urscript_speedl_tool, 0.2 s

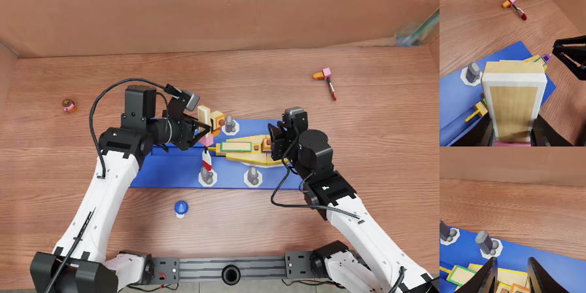R 147 699 323, -33 44 84, 94 11 31, 28. L -45 657 303, 73 57 36, 65 -44 -62, 31. Camera 909, 0 93 36, 100 0 0

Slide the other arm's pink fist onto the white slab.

speedl(in_tool([0.022, 0.132, 0.072, -0.34, -0.33, -0.12]), a=5) # right
rq_move(182) # right
speedl(in_tool([-0.025, -0.004, 0.019, -0.02, -0.04, -0.04]), a=5) # left
rq_move(208) # left
